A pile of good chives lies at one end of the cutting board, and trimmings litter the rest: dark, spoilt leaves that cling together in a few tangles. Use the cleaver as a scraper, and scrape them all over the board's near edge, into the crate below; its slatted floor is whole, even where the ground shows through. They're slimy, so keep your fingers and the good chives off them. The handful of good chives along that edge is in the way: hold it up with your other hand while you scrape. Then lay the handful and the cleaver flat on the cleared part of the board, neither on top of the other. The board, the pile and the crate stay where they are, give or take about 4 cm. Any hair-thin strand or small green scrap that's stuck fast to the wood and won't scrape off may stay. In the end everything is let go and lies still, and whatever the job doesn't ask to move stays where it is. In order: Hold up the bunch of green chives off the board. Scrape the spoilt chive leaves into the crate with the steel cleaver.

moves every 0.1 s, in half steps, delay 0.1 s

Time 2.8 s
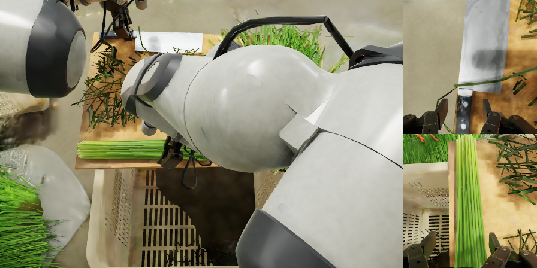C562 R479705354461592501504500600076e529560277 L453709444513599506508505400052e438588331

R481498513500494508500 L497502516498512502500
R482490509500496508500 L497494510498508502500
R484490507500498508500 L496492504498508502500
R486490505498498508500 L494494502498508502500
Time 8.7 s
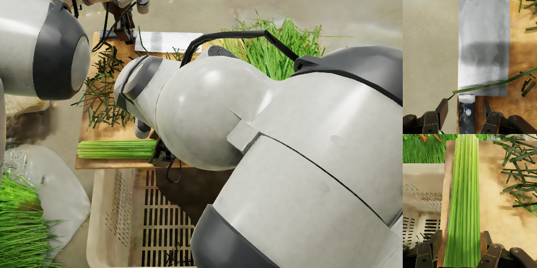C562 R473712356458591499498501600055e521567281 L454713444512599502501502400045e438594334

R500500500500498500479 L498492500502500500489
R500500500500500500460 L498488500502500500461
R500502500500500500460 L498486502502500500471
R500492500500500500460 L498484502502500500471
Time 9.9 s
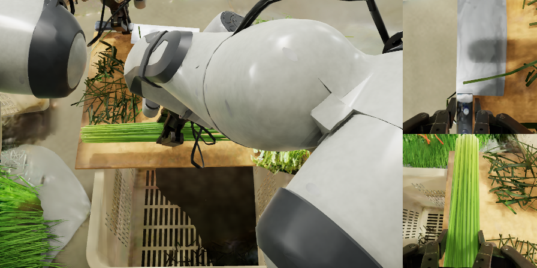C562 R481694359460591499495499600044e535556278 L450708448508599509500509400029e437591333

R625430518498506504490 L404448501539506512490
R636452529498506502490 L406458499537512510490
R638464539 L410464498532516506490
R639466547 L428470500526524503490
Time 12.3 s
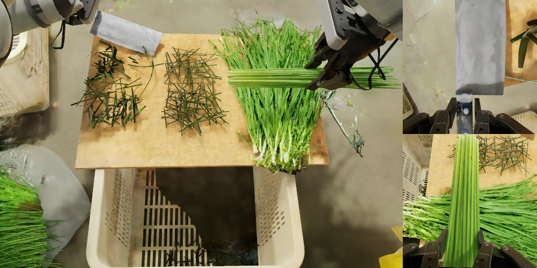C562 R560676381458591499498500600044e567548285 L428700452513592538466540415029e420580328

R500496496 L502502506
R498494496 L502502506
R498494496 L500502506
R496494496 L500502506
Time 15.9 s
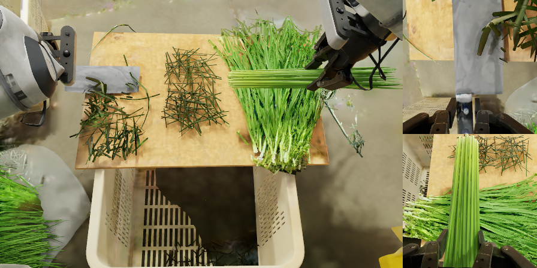C562 R560675381458591499499501600044e568548285 L413702404500592540500540408029e418559308

L495482362500478502490
L499482364500478502490
L503482366500478502490
L508480369500478502490
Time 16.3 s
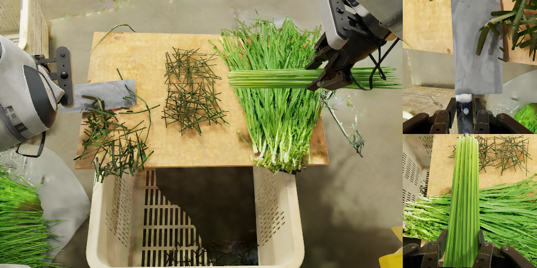C562 R560675381458591499499501600044e568548285 L412703388495592539511539409029e420555302

L510480375500480502490
L514480381502480502490
L514480385502482502490
L514480387502482504490
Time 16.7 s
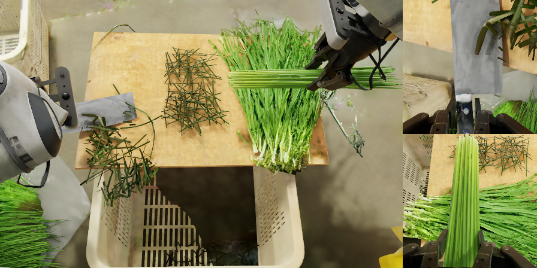C562 R560675381458591499499501600044e568548285 L413703373491592537521538410029e423551296

L515478391502482504490
L517478395504484504490
L517478399504484502490
L510478415504488502490
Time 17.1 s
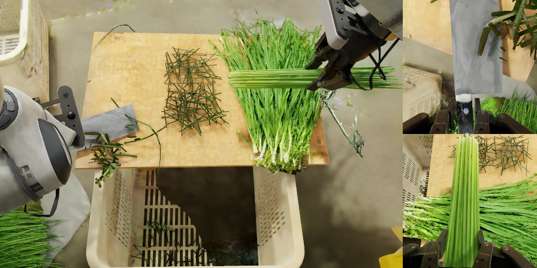C562 R560675381458591499499501600044e568548285 L416703360487592536530538412029e427549292

L505478432504490502490
L500476454504496502490
L497478470506498504490
L487480481506500504490
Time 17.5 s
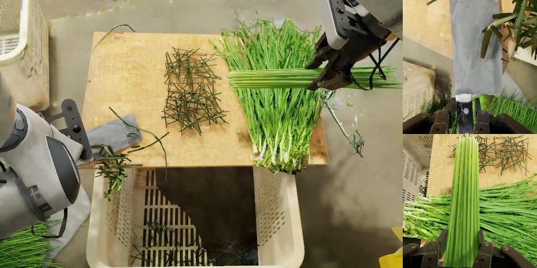C562 R560675381458591499499500600044e568548285 L419703352486593534534537414029e429548288

L481480485506500504490
L479482485504500504490
L479482487504502504490
L481482489504502504490
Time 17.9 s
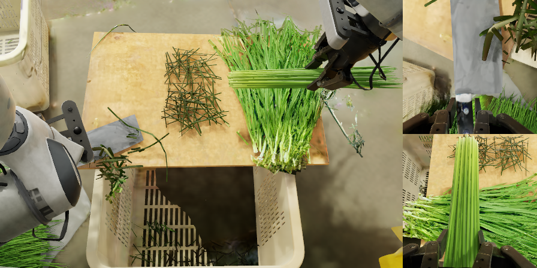C562 R560675381458591499499500600044e568548285 L419702351486593535535538414029e428548288

L486484491
L492490490
L495498488e509498490
L495506484e510500498
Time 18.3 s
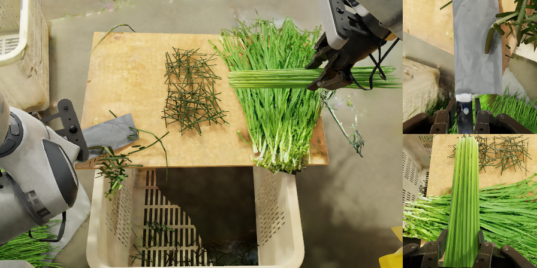C562 R560675381458591499499500600044e568548285 L418699351484591538534541415029e428547285

L497512482e508502502
L497512484e508502506
L497512484e508502506
L499512484
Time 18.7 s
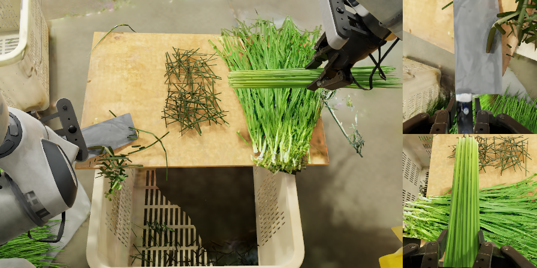C562 R560675381458591499499500600044e568548285 L417698351484591538534541415029e428547284

L503512484
L503512484
L503512484
L501512486
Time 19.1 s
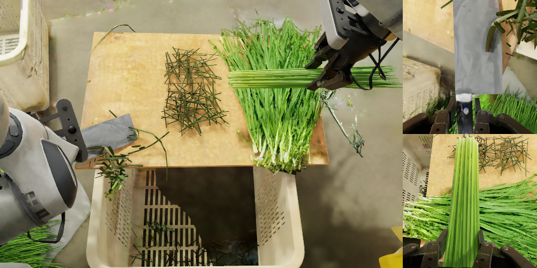C562 R560675381458591499499500600044e568548285 L417699351484591538533541415029e429547284

L499510488e506502504
L498510492e508502504
L498508494e508502506
L498508494e508502506
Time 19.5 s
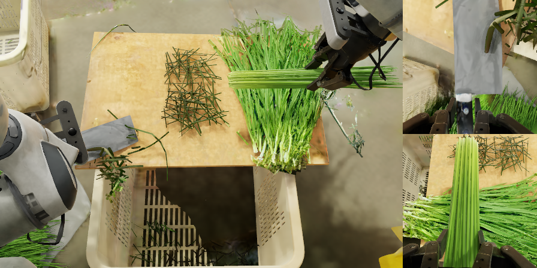C562 R560675381458591499499500600044e567548285 L418699350484592537534540415029e428547284

L500506496e510502503
L500504496e510502503
Le510502502
Le512500499
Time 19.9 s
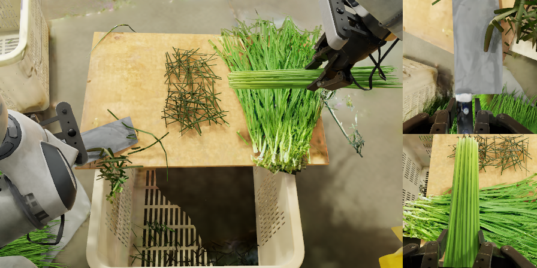C562 R560676381458591499499500600044e567548285 L417700349484592536534539415029e428547285

Le512500497
L500498504e512500495
L500496504e514500495
L500496504e514500495
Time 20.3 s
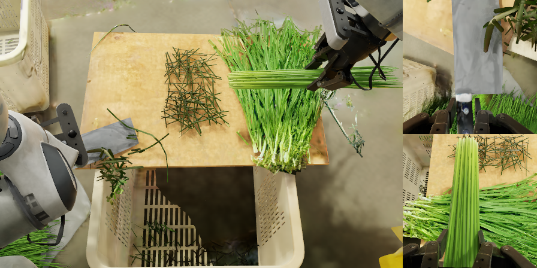C562 R560676381458591499499500600044e567548285 L418701349485592535534539414029e428547285

L500496504e514500495
L504498500500500500490
L508500492498498498490
L515502479494496496490
L520506469490494495490
L528506461486494493490
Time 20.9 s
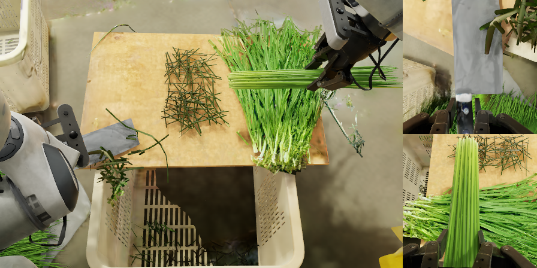C562 R560676381458591499499500600044e567548285 L418701347484593534535538414029e428547285

L534504462486496491490
L539496480492498490490
L544486504498498490490
L541480524502500490490
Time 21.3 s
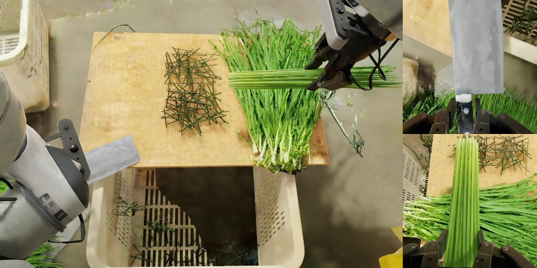C562 R560676381458591499499500600044e567548285 L418705336483596524538528412029e430547284

L544476542505500490490
L547472560511500487490
L550472572513498487490
L550472574515498487490
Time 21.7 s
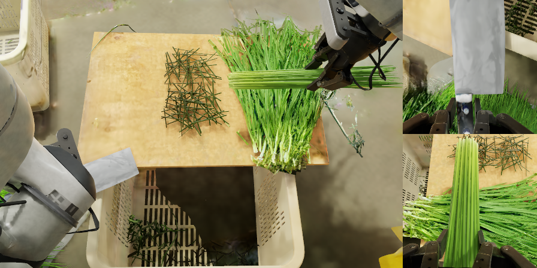C562 R560676381458591499499500600044e567548285 L417706331482597519537525411029e431547284

L550472574515498487490
L543470568513498489490
L531474555512496491490
L516482533508496496490
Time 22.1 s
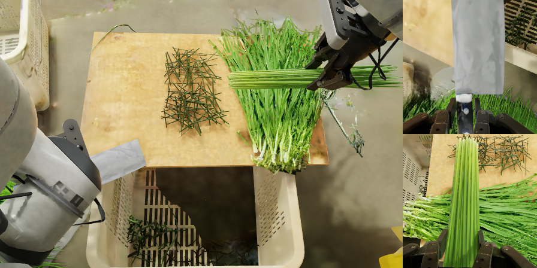C562 R560675381458591499499500600044e567548285 L422704337486596523538527412029e432547283

L501490514
L492498498
L492502492
L494504492
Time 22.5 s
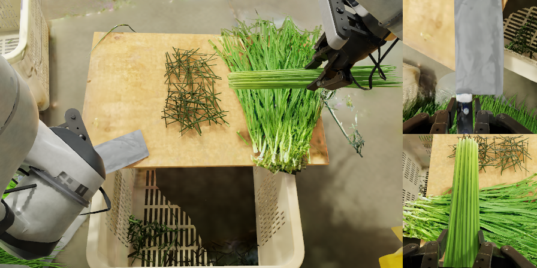C562 R560675381458591499499500600044e567548285 L424702341488596526540529413029e432546281

L498504494
L498504496
L498504496
L498504496
L498504496
L498504496
L498504496
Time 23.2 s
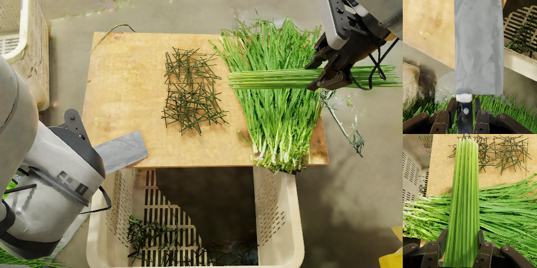C562 R560675381458591499499500600044e567548285 L424702341488596526540529413029e432546281

L498504496
L498504496
L498504496
L498504496
L498504496
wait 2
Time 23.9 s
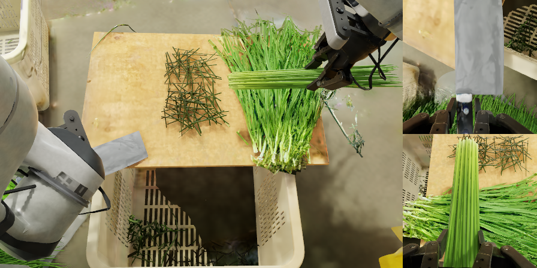C562 R560675381458591499499500600044e567548285 L423702340487596525540528413029e432546281

hold
hold
L501500518502506500490
L500498534506512502490
L498496574512524503490
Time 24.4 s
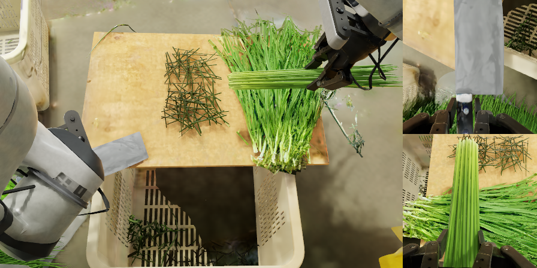C562 R560675381458591499499500600044e567548285 L424702341488596526537529412029e432546281

L491492603518532505490
L487492633518532505490
L484494655518530503490
L489498677514524501490
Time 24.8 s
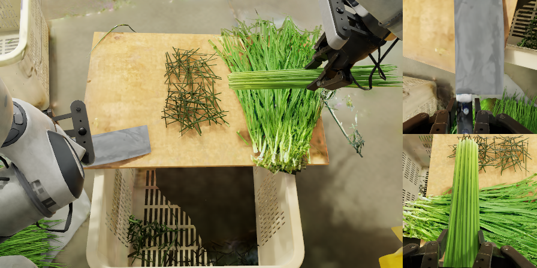C562 R560675381458591499499500600044e567548285 L423701354490593535519536409029e427548286

L492500693512520499490
L492500703508516500490
L498502702506514498490
L506500702504508498490
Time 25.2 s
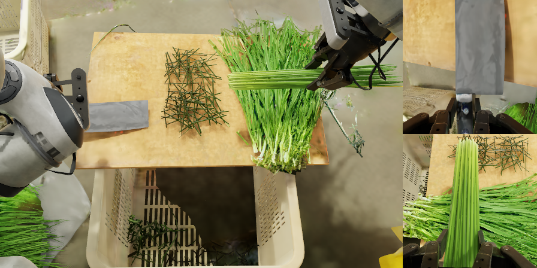C562 R560675381458591499499500600044e567548285 L421701379493591540507541409029e423553298

L512496702504504496490
L514494704
L514492710
L524492707504496498490
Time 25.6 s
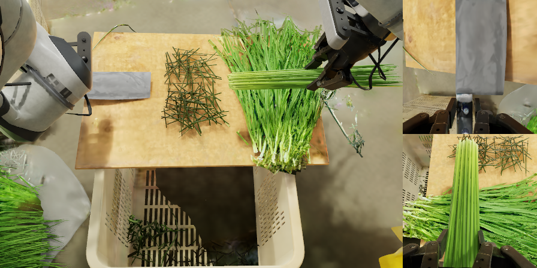C562 R560675381458591499499500600044e567548285 L421702404496592540504540409029e433560308

L532498697
L561504671498496500490
L588504650498498498490
L618502616498500498490e560570535
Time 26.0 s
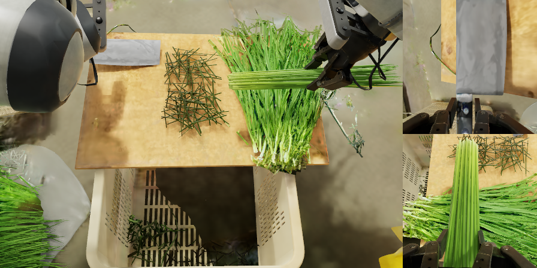C562 R560675381458591499499500600044e567548285 L427701429496592540503540408029e445570317

L637498591e555558521
L641496559500502498490
L636490539
L615488516
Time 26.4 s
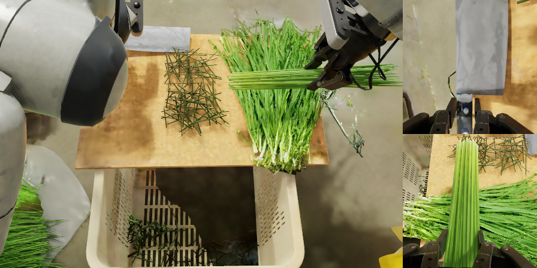C562 R560675381458591499499500600044e567548285 L448703441497592540501540408029e454579320

L594486499500500498490
L561486475
L534486454
L515484431498500498490
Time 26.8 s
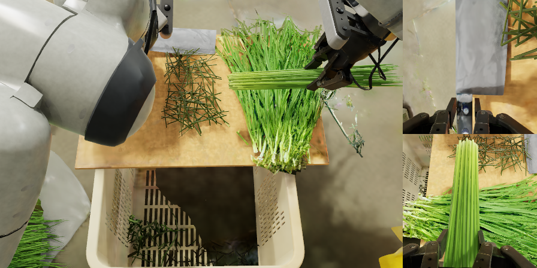C562 R560675381458591499499500600044e567548285 L463704439498592540499540408029e461580317

L510480409500502498490
L513478389498506498490
L518476377498508496490
L522474373498510494490e461416442
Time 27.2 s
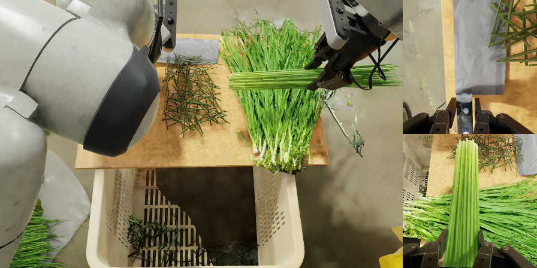C562 R560675381458591499499500600044e567548285 L464704430497591541497541409029e462576313

L522474373498512494490e453418442
L520472373498514494490
L516472375498514496490
L514470377498514496490
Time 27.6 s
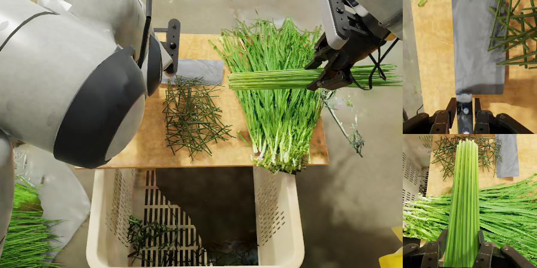C562 R560675381458591499499500600044e567548285 L467705413499591540494540409029e460569306

L514470379498514496490
L514472381498512496490
L512472381498512496490
L510472385500510496490
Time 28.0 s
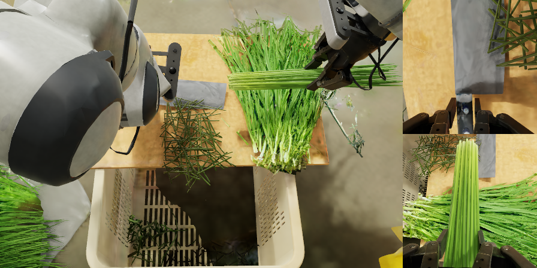C562 R560675381458591499499500600044e567548285 L468704397501592540489540409029e457562300

L508472387500510494490
L507472392500506494490
L503472396500504494490
L499470402500498494490
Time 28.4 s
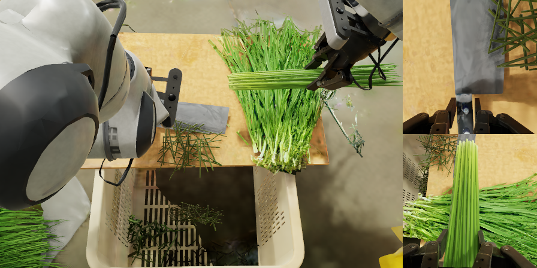C562 R560675381458591499499500600044e567548285 L469705382502592539484539409029e454558295

L499470406502496494490
L502472422502494492490
L503474438502494492490
L502474462500492492490
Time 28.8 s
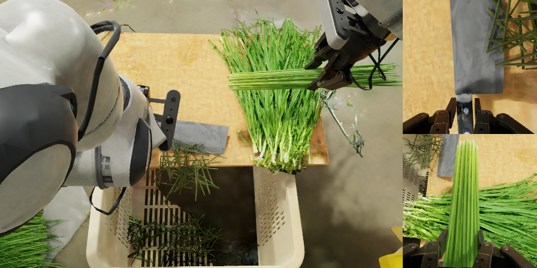C562 R560675381458591499499500600044e567548285 L468704370502592539483539409029e452554290

L503474480502492492490
L507474490502494494490
L506474496502494494490
L506474498502496494490
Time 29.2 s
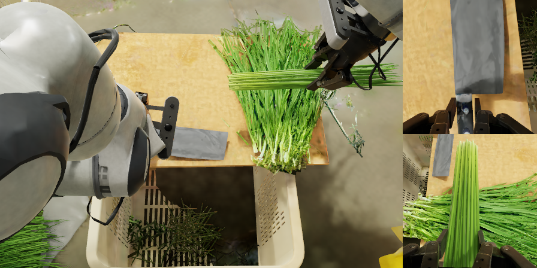C562 R560675381458591499499500600044e567548285 L468704366502592539485539409029e451553288

L506476500502496494490
L504478500502498494490
L502482500
L500488498
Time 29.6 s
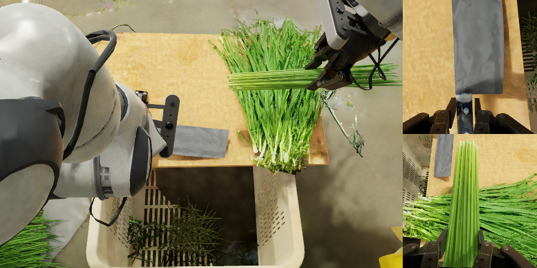C562 R560675381458591499499500600044e567548285 L469702366503592540487540409029e451553286

L498494500
hold
L498504502
L500506500
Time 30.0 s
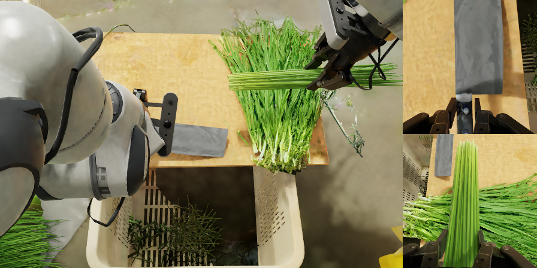C562 R560675381458591499499500600044e567548285 L468700366504591540488540409029e449551285

L502506500
L502506500
L502506500
L502506500
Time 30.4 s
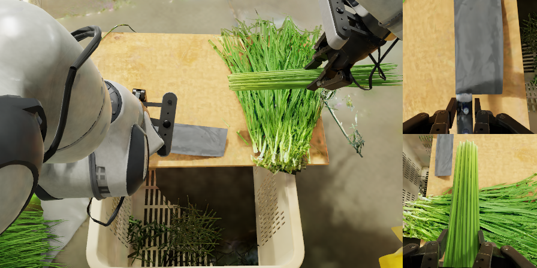C562 R560675381458591499499500600044e567548285 L468700366504592540488540409029e448551285

L502506500
L504506500
L504506500
L504506500
L502504500
L502504502
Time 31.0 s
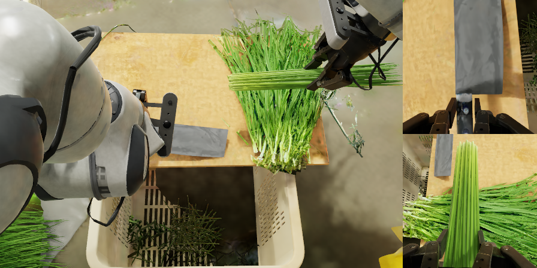C562 R560675381458591499499500600044e567548285 L468700365504592540488540409029e448551286

L500502504
L500502504
R498500500 L495504520498500500490
R496500498 L490504537498498500490
R492500498500502502490 L476504577496496502490
R486500499 L464502614494494502490
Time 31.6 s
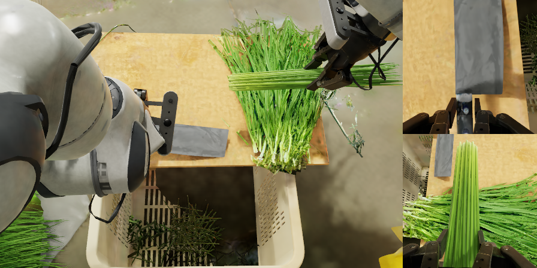C562 R560675381458591499499500600044e567548285 L468701367504592538488538408029e449552287

R482500499500504502490 L451502647492492502490
R478500499500506504490 L446504665492490502490
R476500499500506504490 L444508667492490502490
R476500499500506504490 L448514663490492502490
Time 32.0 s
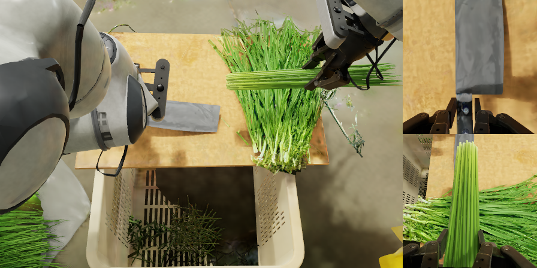C562 R558675381457590499499500600044e567548285 L463701385504594533492533406029e450555293

R476502497500506504490 L454520656486494501490
R476502497502506504490 L457524650484494499490
R456506494502506504490 L461526642482494499490
R435508489502508504490 L465530634480494497490
